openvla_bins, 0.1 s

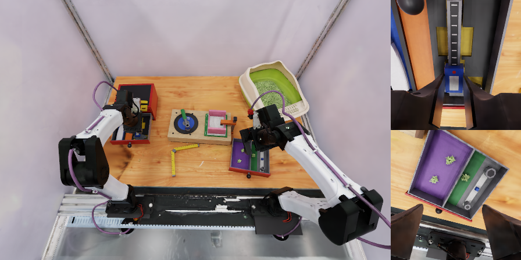R 257 74 783, -10 13 99, 96 -26 13, 86. L -281 6 898, 0 14 99, 100 -3 1, 26. Camera 854, -2 -50 -86

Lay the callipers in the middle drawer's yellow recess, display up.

128 128 128 128 128 128 254 128 129 129 127 128 128 1
